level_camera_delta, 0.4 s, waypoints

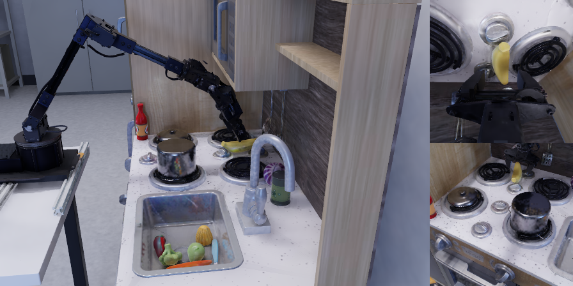R 52 388 990, 37 87 33, -41 -17 90, 52. Camera 457, 0 39 92, 100 0 0

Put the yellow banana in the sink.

R502501509501500500501
